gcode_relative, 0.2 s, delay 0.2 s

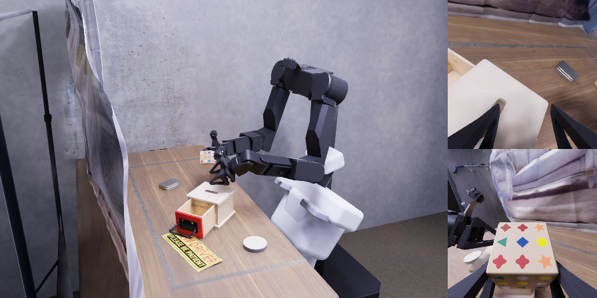R 520 97 189, 65 75 11, 76 -62 -22, 54. L 555 244 163, 72 -46 -52, -31 -88 36, 60. Camera 1020 1693 841, -31 -88 -34, -94 34 0

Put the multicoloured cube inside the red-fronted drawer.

T1 G91 G1 X0.6 Y-0.1 Z0.7 A-0.5 B-0.3 C0.4 S43.4
T2 G91 G1 X-22.6 Y-26.2 Z8.5 A-12.4 B-2.4 C5.9 S75.3
